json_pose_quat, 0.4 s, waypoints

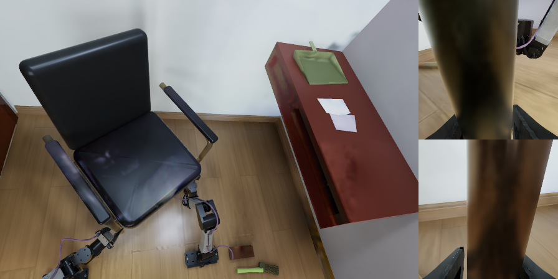R 525 -334 175, 95 -31 6, -31 -95 1, 38. L 186 99 235, 66 -75 -5, -75 -65 -5, 35. Camera 6 -2 1460, 46 -30 -84, -15 -95 26
{"right": {"position": [0.525, -0.334, 0.175], "rotation": [0.117, 0.679, -0.104, 0.717], "gripper": 0.038}, "left": {"position": [0.186, 0.099, 0.235], "rotation": [0.271, 0.651, -0.315, 0.635], "gripper": 0.035}}

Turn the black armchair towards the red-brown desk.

{"right": {"position": [0.544, -0.288, 0.171], "rotation": [0.088, 0.680, -0.079, 0.724], "gripper": 0.036}, "left": {"position": [0.146, 0.058, 0.243], "rotation": [0.329, 0.629, -0.336, 0.619], "gripper": 0.034}}
